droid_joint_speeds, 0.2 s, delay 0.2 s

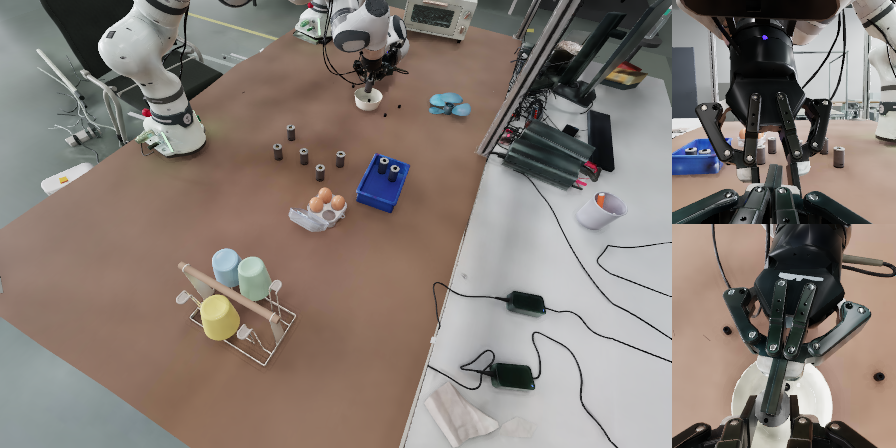R joints 17 42 33 -99 8 150 -66, 464 47 117, -11 47 -88, 98 19 -2, 30. L joints -64 54 41 -120 -134 71 151, 464 60 135, -4 -100 5, -100 4 -3, 0. Camera 832 -1083 769, -21 54 -82, 89 45 6

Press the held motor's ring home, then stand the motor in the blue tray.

[0.00, 0.00, 0.00, 0.00, 0.00, 0.00, 0.00, 1.00, -0.01, 0.00, 0.02, 0.00, -0.02, -0.03, 0.01, 0.99]
